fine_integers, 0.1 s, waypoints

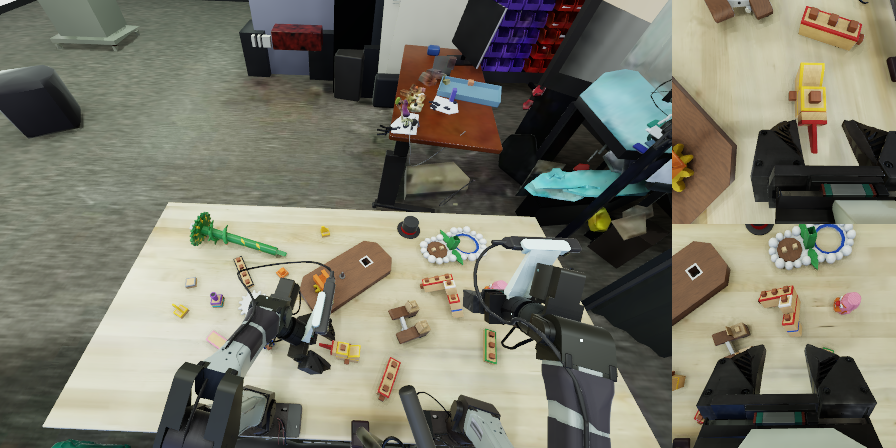R 244 -278 241, 64 1 -77, 2 -100 1, 51. L 156 81 59, -12 -70 -71, -99 13 4, 58. Camera -58 76 865, 63 1 -78, 4 -100 2
24431,-27817,24138,29554,287,10617,5123,15603,8139,5867,16330,-18284,6337,5780

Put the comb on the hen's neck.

24435,-27809,24107,29522,353,10710,5006,16459,7996,6140,16305,-18554,6830,5882
